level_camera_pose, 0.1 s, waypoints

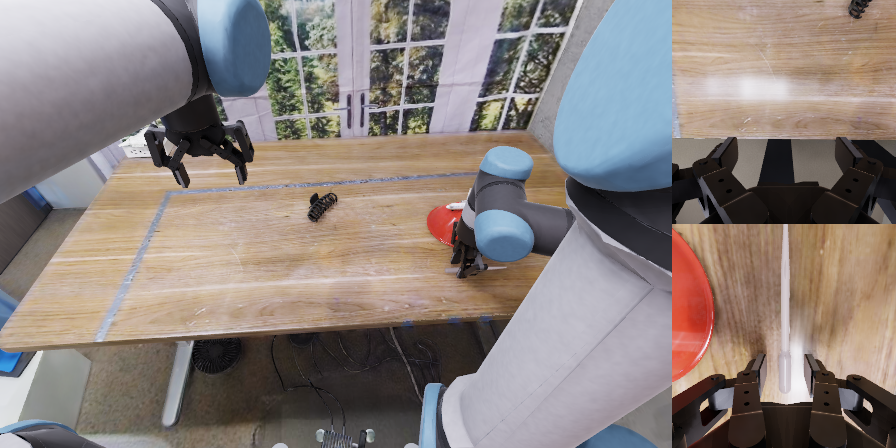R 283 598 438, 0 100 1, 8 1 -100, 34. L -205 324 413, 0 100 0, 100 0 8, 85. Camera 623, -1 72 69, 100 1 0
R571649360500600501508501400034 L449581353500600500600500508085

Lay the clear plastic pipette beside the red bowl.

R571647360500600500508500400074
